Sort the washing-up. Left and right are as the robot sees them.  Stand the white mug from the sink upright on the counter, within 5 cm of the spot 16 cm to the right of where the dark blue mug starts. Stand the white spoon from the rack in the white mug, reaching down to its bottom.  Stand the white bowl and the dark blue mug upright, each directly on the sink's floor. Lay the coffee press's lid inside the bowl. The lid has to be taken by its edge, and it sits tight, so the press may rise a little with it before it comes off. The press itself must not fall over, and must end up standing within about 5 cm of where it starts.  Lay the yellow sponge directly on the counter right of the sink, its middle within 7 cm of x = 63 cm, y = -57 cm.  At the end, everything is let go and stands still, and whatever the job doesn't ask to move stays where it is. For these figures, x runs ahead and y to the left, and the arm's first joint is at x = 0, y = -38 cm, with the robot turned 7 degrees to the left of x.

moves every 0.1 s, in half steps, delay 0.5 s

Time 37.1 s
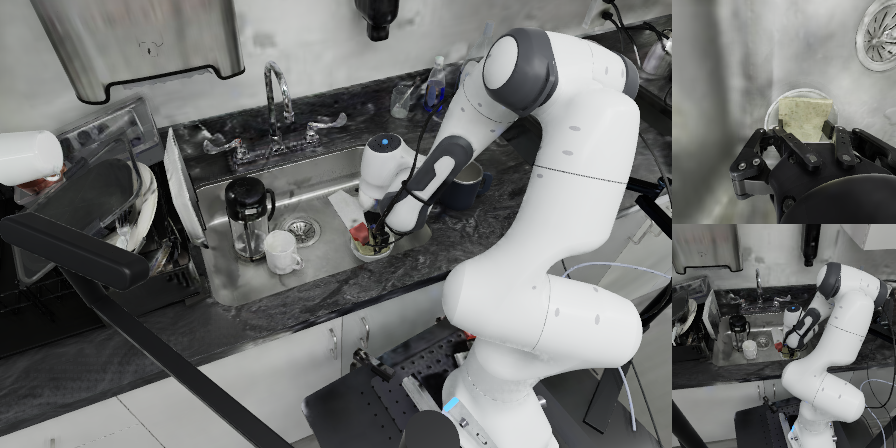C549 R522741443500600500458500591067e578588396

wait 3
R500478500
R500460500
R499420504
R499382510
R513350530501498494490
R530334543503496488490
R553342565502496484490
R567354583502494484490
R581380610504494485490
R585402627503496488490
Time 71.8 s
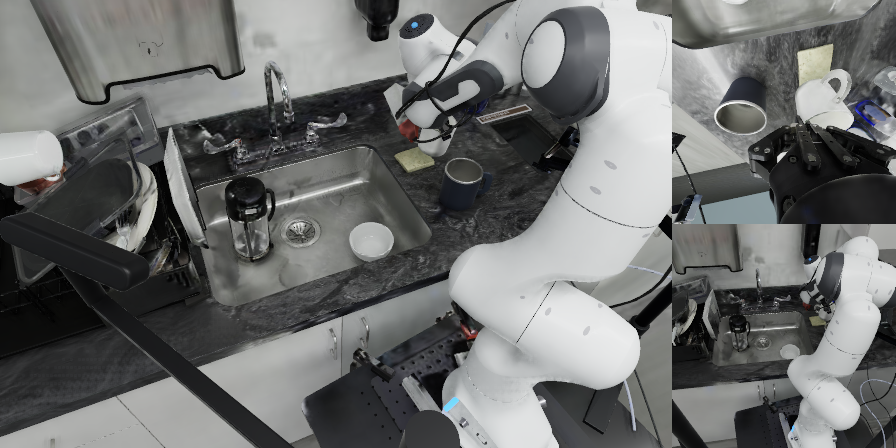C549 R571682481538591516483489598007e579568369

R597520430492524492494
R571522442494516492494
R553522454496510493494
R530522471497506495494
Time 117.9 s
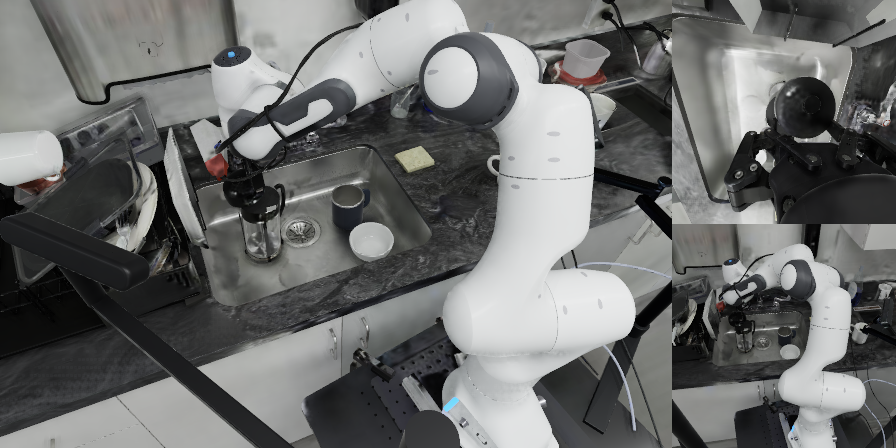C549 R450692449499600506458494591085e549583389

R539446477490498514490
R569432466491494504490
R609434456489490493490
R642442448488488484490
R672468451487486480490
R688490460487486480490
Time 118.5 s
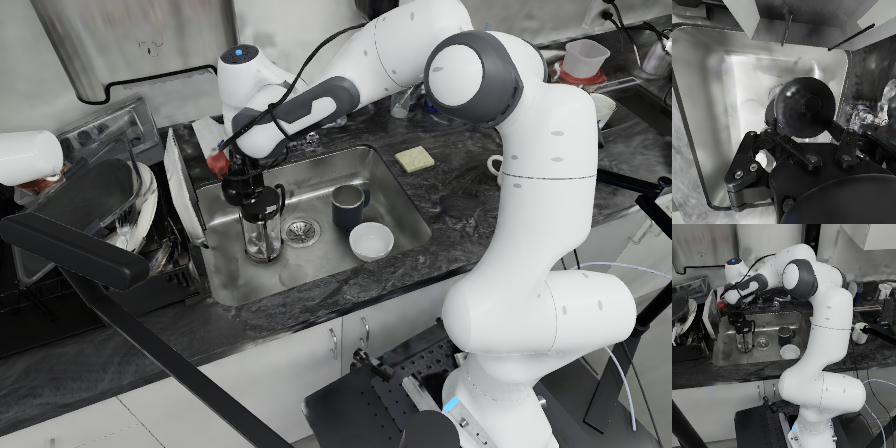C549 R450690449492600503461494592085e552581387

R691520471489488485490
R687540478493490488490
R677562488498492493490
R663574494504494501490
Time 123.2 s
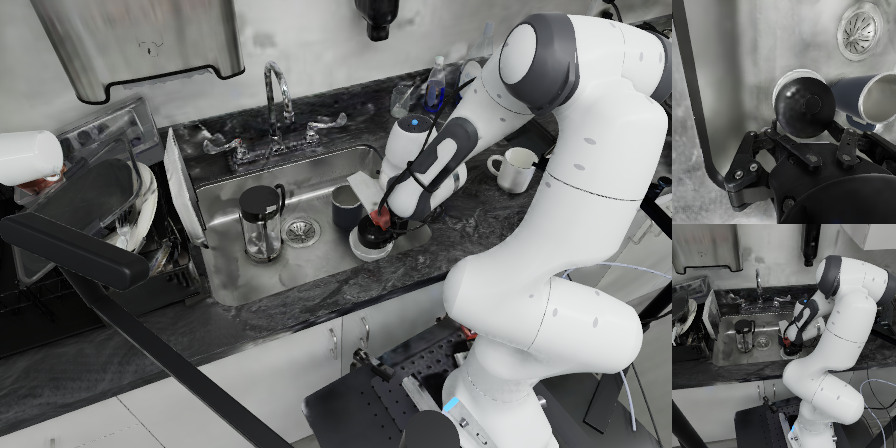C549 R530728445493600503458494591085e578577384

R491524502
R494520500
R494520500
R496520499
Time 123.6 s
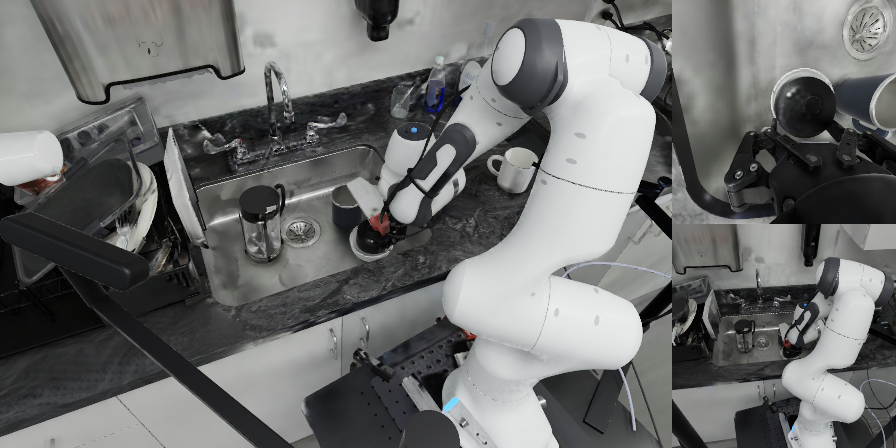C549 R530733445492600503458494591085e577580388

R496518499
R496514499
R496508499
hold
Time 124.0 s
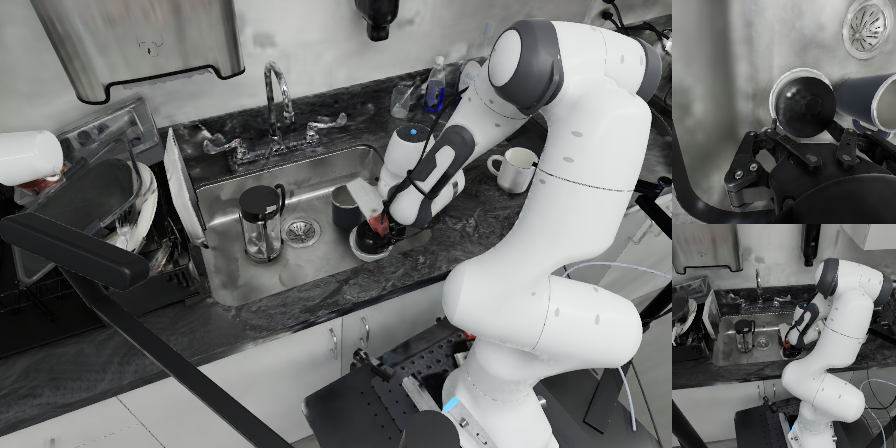C549 R529734446492600503458494591085e577581389

hold
R500494502
R500494502
R502494500
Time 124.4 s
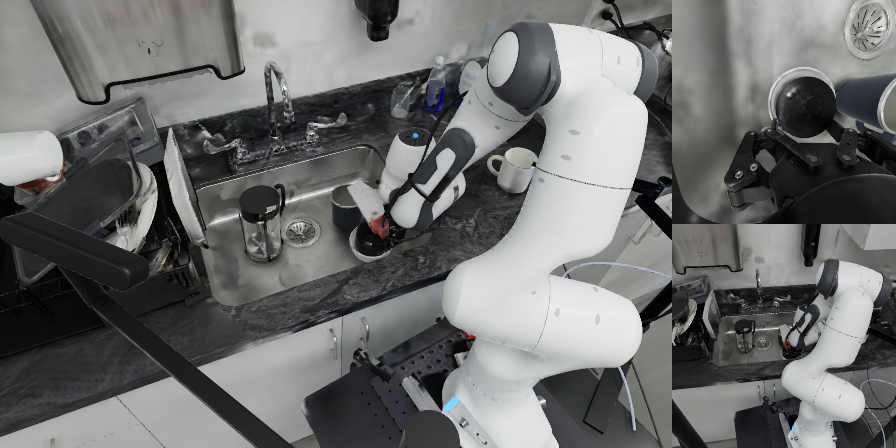C549 R529736445490599503459494591085e577583391

R502494500
R502496500
R502496500
R502496500
R502496500
R502496500
R502496500
R502496499
R502496499
R502496499
R502496499
R502496499500500500514
R502496499
R503498497
R501498496
R501500494
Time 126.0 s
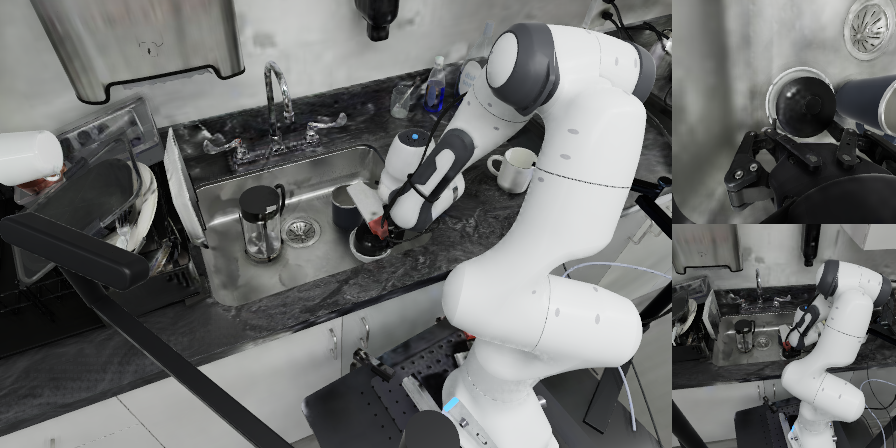C549 R528737446490599503459493591085e577583391

R501500494
R501502494
R501502494
R501500494
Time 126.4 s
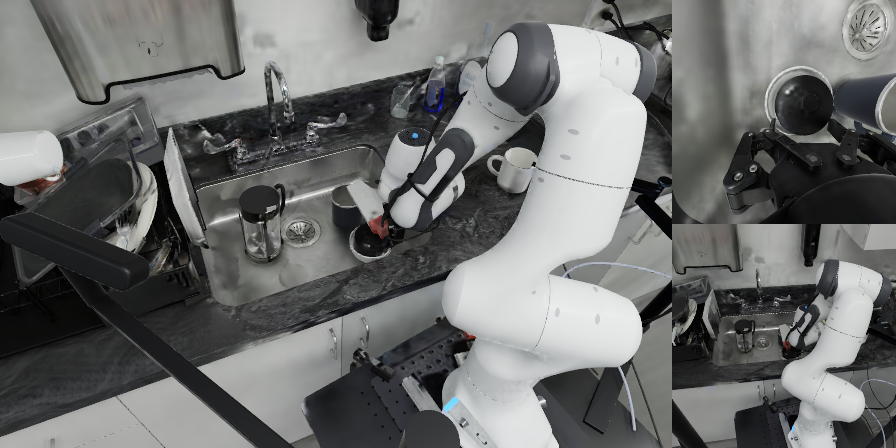C549 R528736446490599503459493591088e577583391

R501500496
R510490501
R519482505
R521458505
R519436505
R498430491499494496500
R478432480500490494500
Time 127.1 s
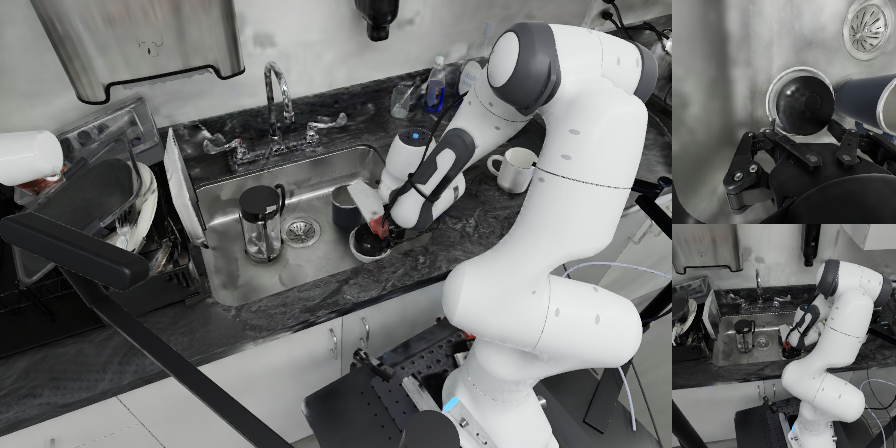C549 R529736446490599503459493591088e578582390

R441432458497482489500
R412428442495476488500
R387416432493468486494
R380408430494464484494
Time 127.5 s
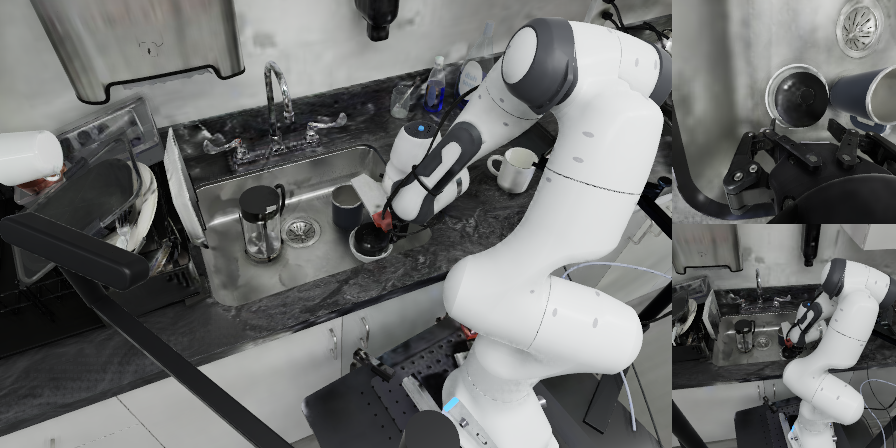C549 R530731447489599503460493591088e581580388

R378400429494460484489
R379396434494460484495
R377392441493458488490
R371386448492458492495
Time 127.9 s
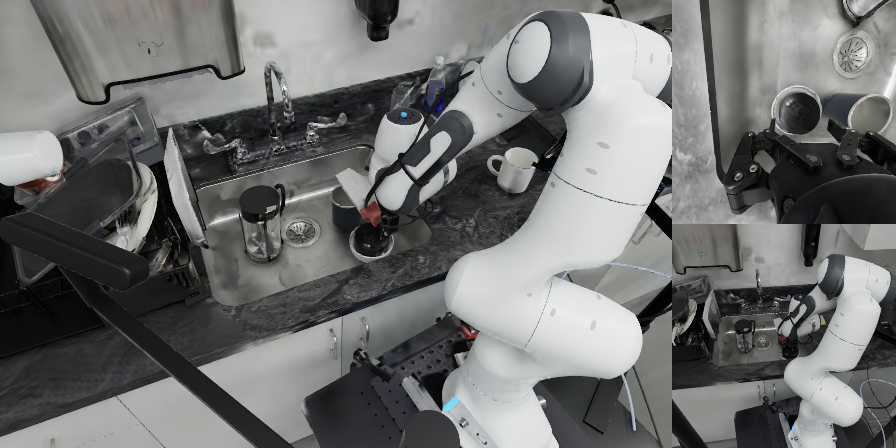C549 R518720438494600498451499587088e576573379

R366382453491458496490
R360378451490458499494
R356372450489460503489
R354368448488462505494
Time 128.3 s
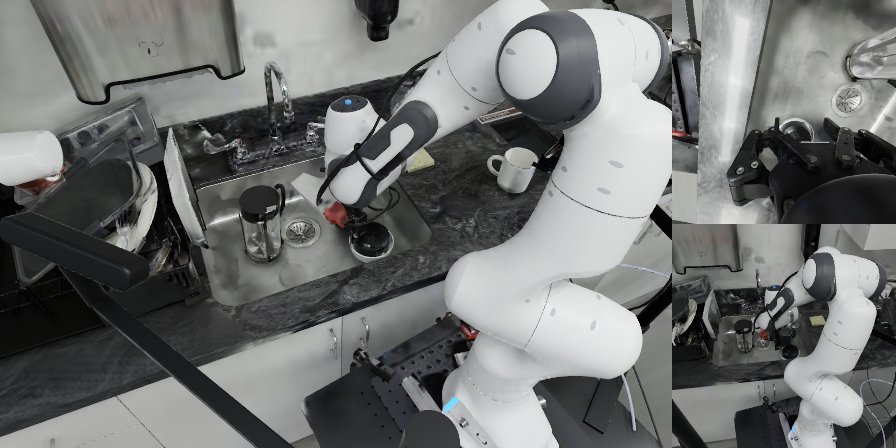C549 R502708425503600493437508577077e568568370

R354364448489464510489
R353360446490466514495
R353358444489470518490
R355356444491472520495
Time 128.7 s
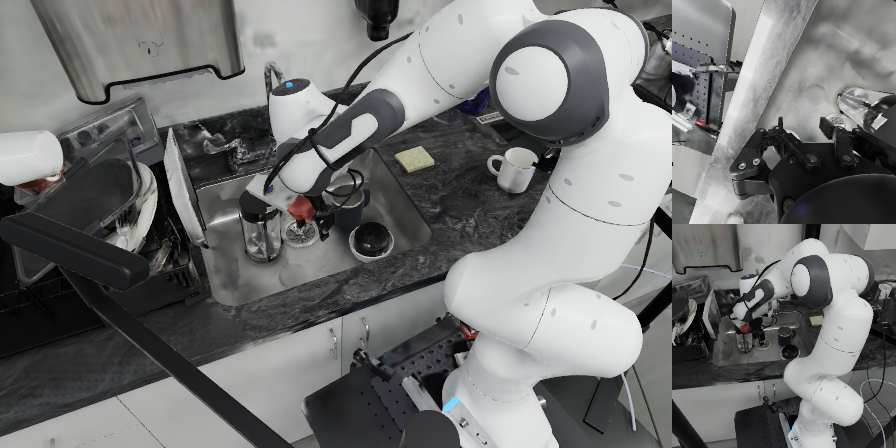C549 R482692412512599488422517560066e561565364

R355352444490476522490
R356352442490478524495
R356354442492482525494
R356358440491486527500
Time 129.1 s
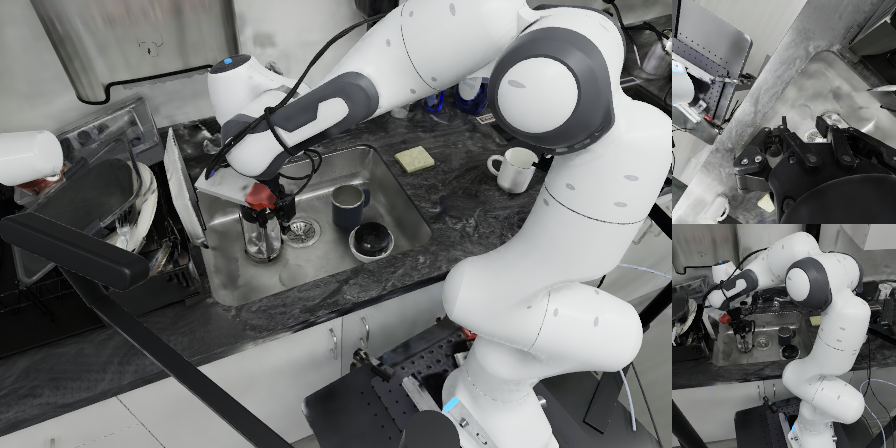C549 R466677402514598489414518548055e558564361

R363378448489492526500
R368398458490494524500
R375438474489496520500
R374470482489498518500
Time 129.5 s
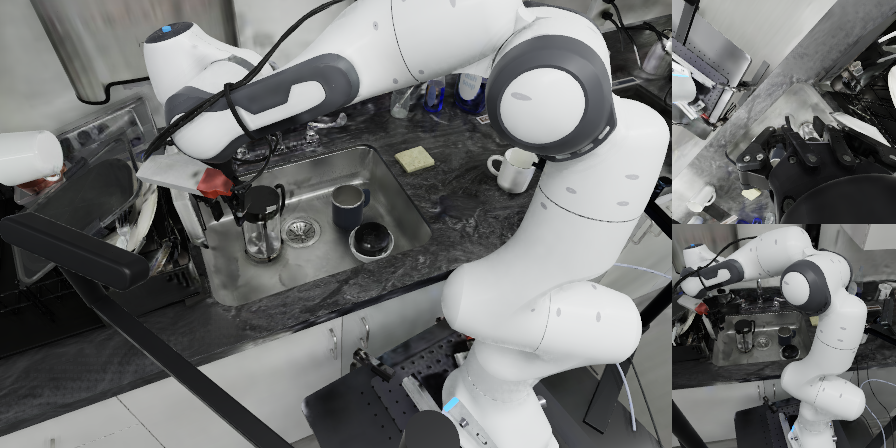C549 R446656391509599493407511536045e553564359

R373512488490500516500
R368542491490500516500
R373560496490502516500
R382568501488502515500
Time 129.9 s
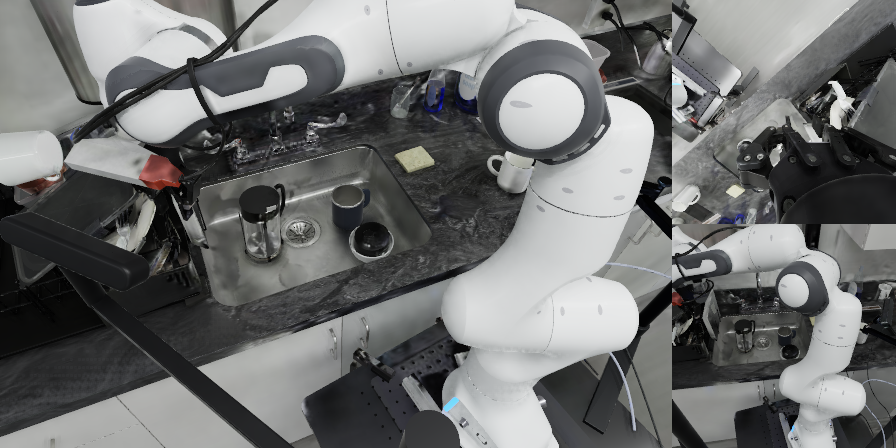C549 R431642381501600495405503531044e549565359

R401558506488504513500
R416546511491504512500
R438526517492504508500
R452512519494504507500
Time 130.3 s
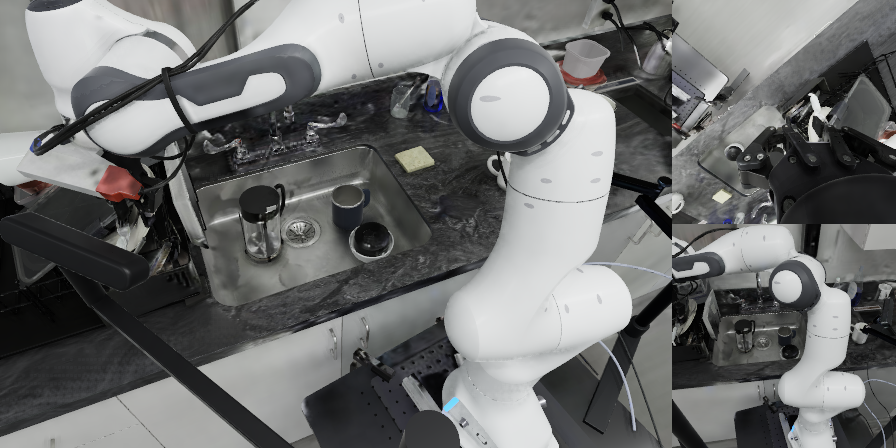C549 R415643375495600497404496529044e541571366

R460504521494504507500
R464502520495504505500
R466504520495504505500
R466506518495504505500
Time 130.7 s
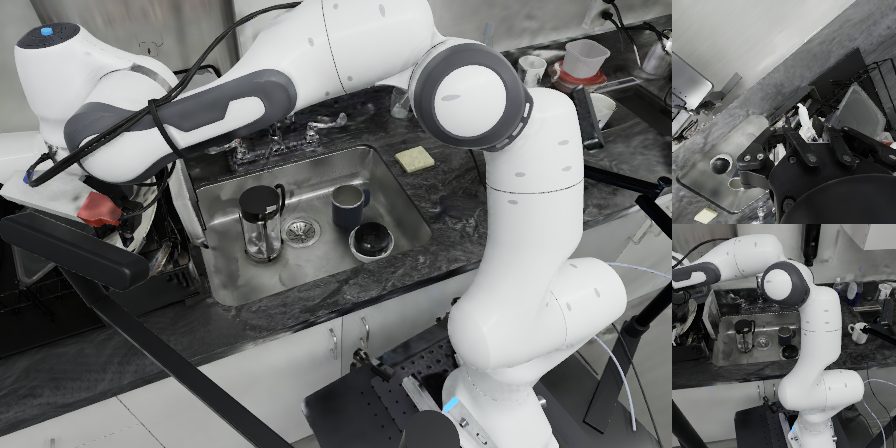C549 R407651373491599495404493529044e535576370

R471508515495504505500
R477508510495502503500
R484504506
R491500504
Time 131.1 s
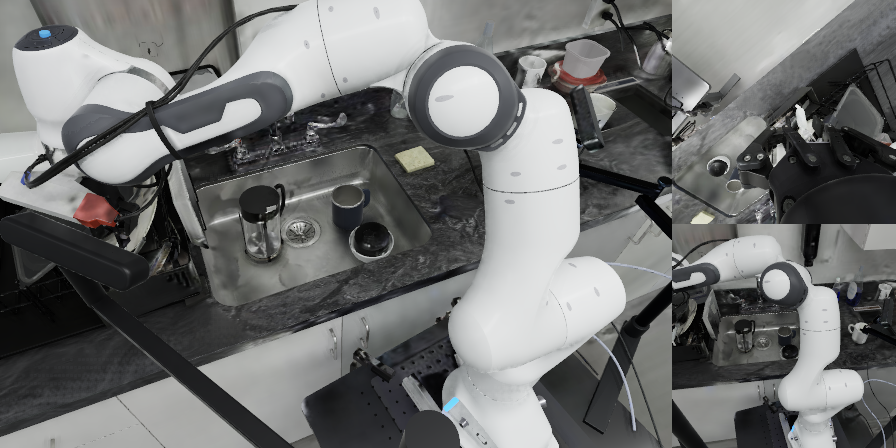C549 R405651373490599495405492529044e533577371

R498496500
R504494499
R506494500
R508494500
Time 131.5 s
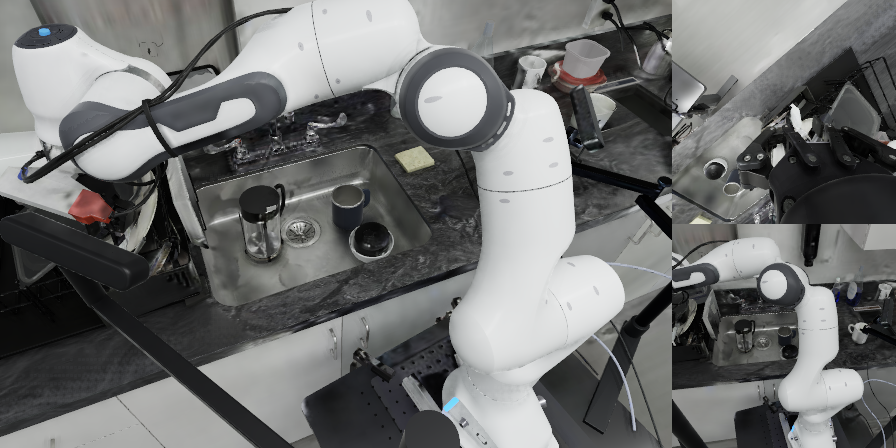C549 R402652375489599492405492530044e531579373

R508496500
R508496500
R508496500
R508496500
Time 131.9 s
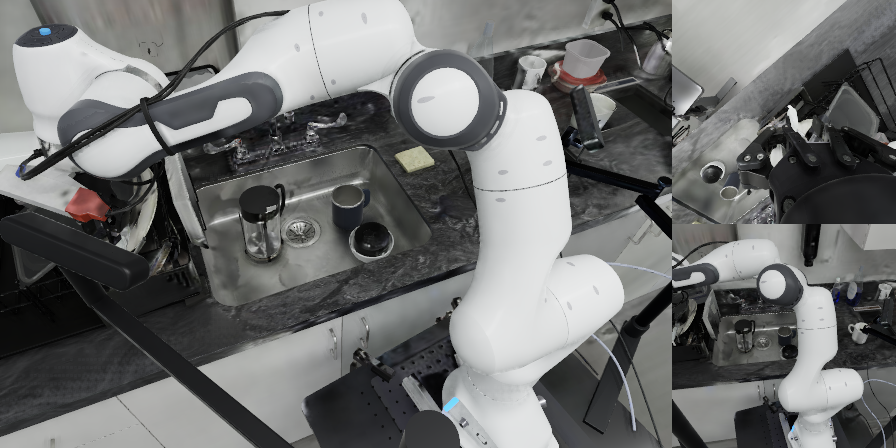C549 R400652376488599491405491531044e530581374

R508496500
R508498500
R508500500
R506502500
R504504499
R504506501
R504504501
R501502502
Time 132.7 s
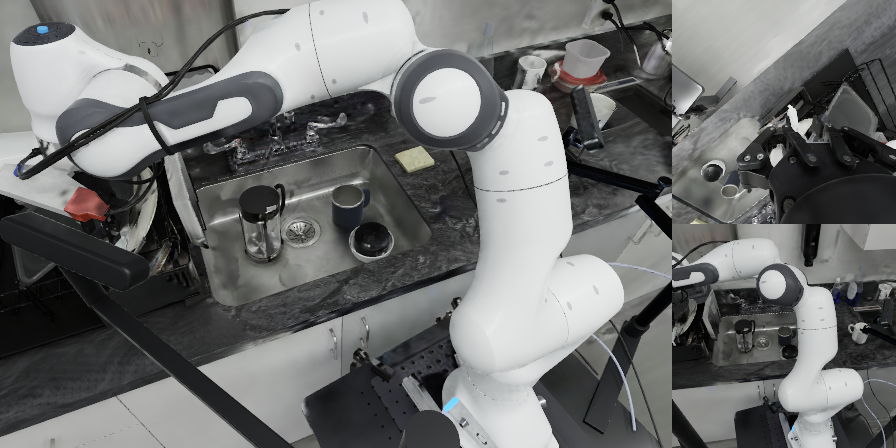C549 R401651375488599492405491530044e530580373

R501502502
hold
hold
hold
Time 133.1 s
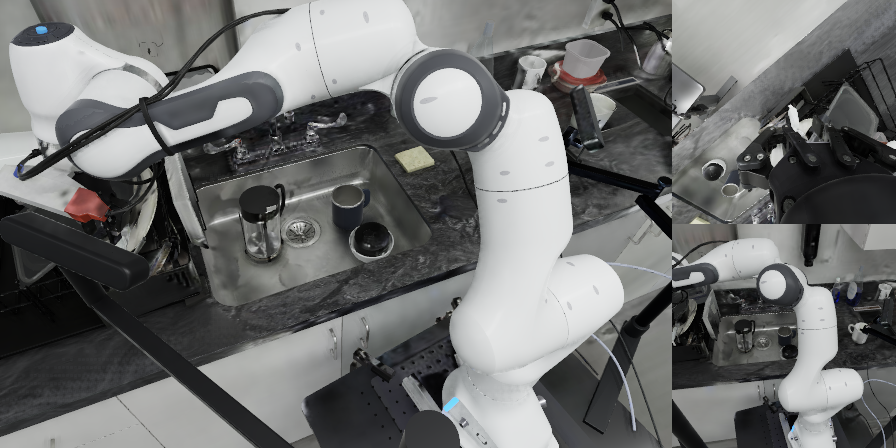C549 R401651375489599493405492530044e530580373

hold
hold
R496518499500496502500
R496538501500492502500
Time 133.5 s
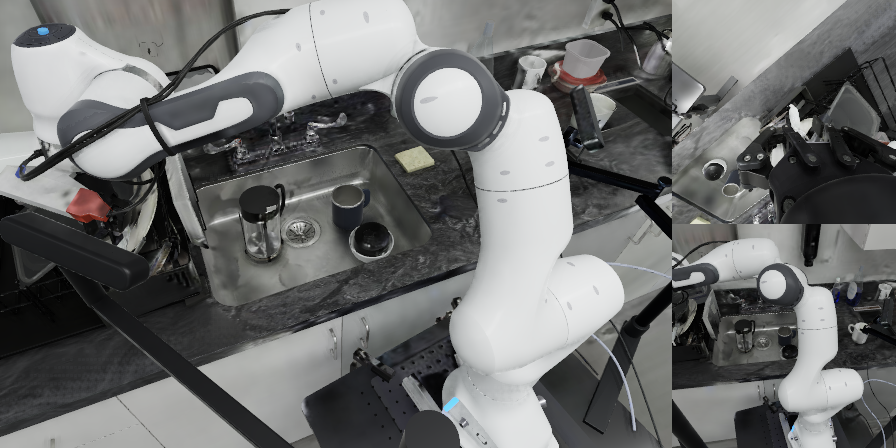C549 R402652376489599493405492530044e530580373

R495558503502490500500
R494570507502488499500
R490572506502488499500
R485568502502488500500
R478562496501488502500
R477560494500490502500
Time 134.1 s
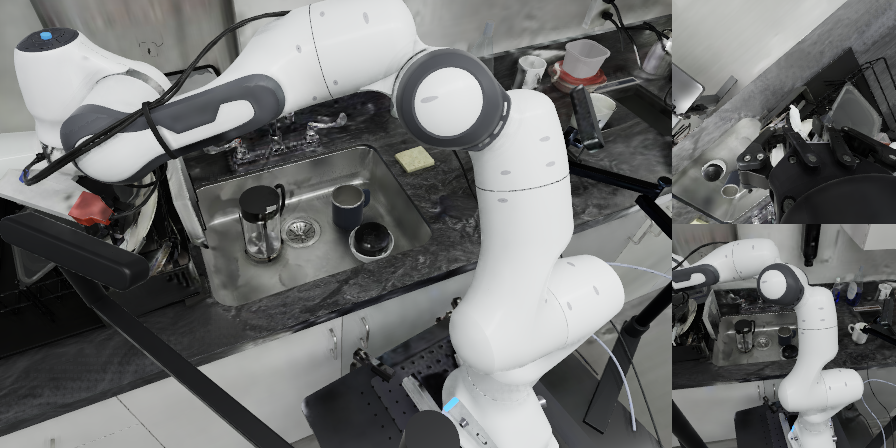C549 R402654375489599493405492530044e531580373

R477556492500492500500
R477554492500494500500
R477542494
R477530492
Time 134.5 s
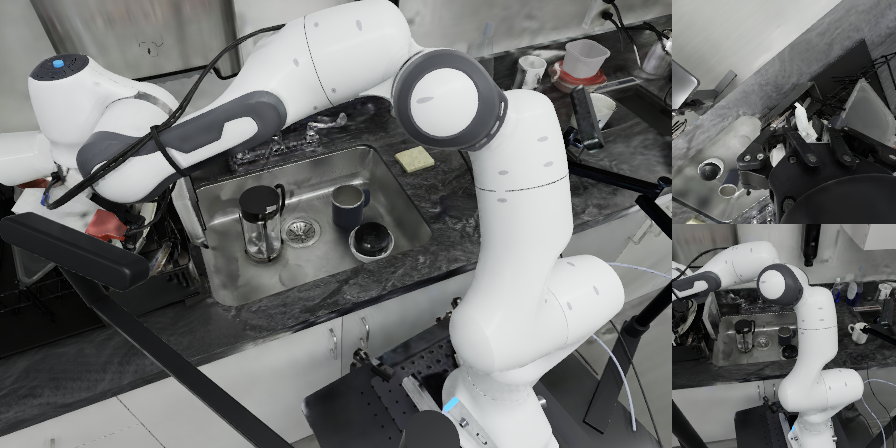C549 R403663377490599496404492527044e530581374

R479520495
R479516495
R479516495
R479514495
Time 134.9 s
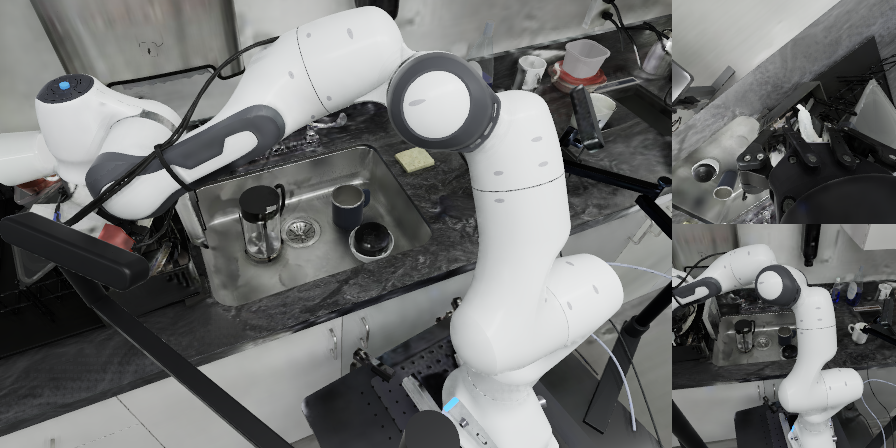C549 R403669377491600498404492525044e529582375

R483510496
R485504500
R491498502
R495496503
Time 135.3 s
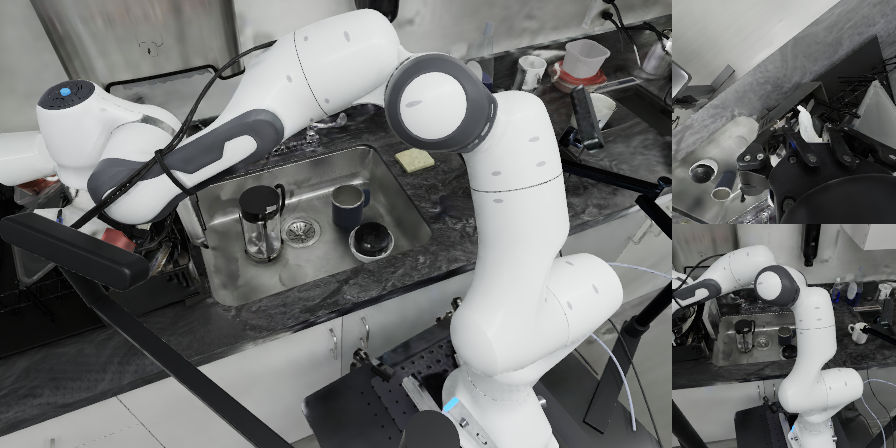C549 R403670376491600498403491524044e528583375

R501494502
R504496499
R506496500
R506498500
